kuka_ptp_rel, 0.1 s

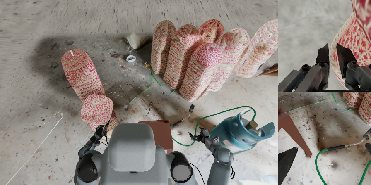R joints -113 62 84 114 25 -24 -57, 295 -449 375, 75 31 -59, 37 -93 -2, 101. L joints 97 -71 -43 -99 128 37 -64, 335 209 460, 67 -58 46, 65 76 -1, 13. Camera -94 -25 1537, 53 0 -85, 0 -100 0

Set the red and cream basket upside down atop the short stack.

L: PTP_REL {A1 -0.47, A2 -1.44, A3 -1.02, A4 0.17, A5 0.56, A6 -0.98, A7 -1.16}
L: GRIP(0.0)
